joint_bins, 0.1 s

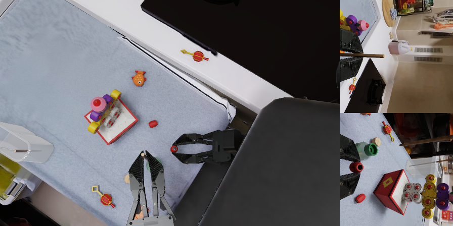R joints 33 -41 42 -113 -11 -8 -21, 210 -57 86, 75 47 -45, 52 -85 -3, 20. L joints 56 30 -9 -152 2 6 -18, 244 14 330, 65 -74 -17, -76 -66 0, 5. Camera 176 27 926, 12 -19 -97, -84 -55 0

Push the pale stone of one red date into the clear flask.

129 134 127 135 127 122 122 0 128 128 128 128 128 128 128 0
